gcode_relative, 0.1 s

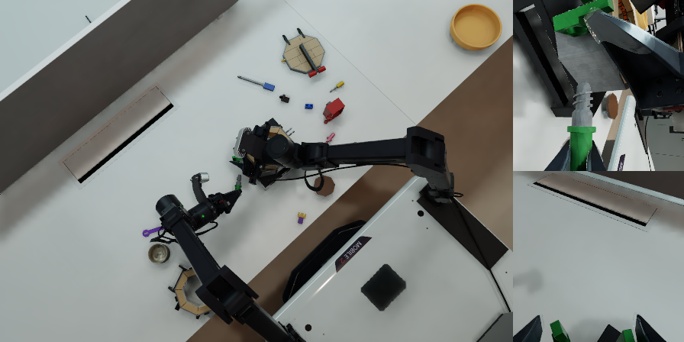R 470 51 123, 75 46 -48, 53 -85 2, 68. L 389 132 96, -10 -92 -37, -36 -31 88, 14. Camera 204 200 1200, 17 -13 -98, -69 -73 -2

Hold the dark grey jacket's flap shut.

T1 G91 G1 X0.0 Y0.0 Z0.0 A0.1 B0.1 C0.3 S68.7
T2 G91 G1 X0.0 Y0.0 Z0.0 A0.0 B0.0 C0.0 S0.0
